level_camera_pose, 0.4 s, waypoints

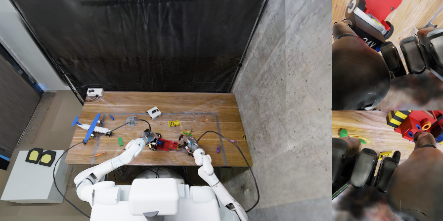R 125 1256 534, -49 87 12, -25 0 -97, 36, tips -29 -138 240, -28 -186 241, -7 -144 142, 13 -146 138, 32 -150 128. L -84 1217 522, -9 100 3, 27 -1 96, 64, tips -40 133 234, -42 212 235, -12 152 144, 5 158 133, 24 162 123. Camera 1373, 2 83 55, 100 -2 0
R531814383451587512475500403036t500500500i500500500m500500500r500500500l500500500 L479804380491600503527499596064t500500500i500500500m500500500r500500500l500500500

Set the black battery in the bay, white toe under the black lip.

R531814383451587512475499403035 L492811385493600503527499596021
